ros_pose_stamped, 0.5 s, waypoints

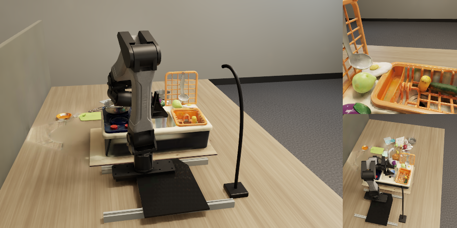R 236 -106 124, 20 -95 -22, -98 -20 -3, 57. Camera -903 115 597, 90 -20 -38, -22 -98 1
pose: {position: {x: 0.2365, y: -0.1064, z: 0.1239}, orientation: {x: 0.599, y: -0.500, z: 0.493, w: 0.386}}
gripper: {position: 0.0570}

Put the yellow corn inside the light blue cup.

pose: {position: {x: 0.2340, y: -0.1380, z: 0.1606}, orientation: {x: 0.650, y: -0.605, z: 0.364, w: 0.279}}
gripper: {position: 0.0487}
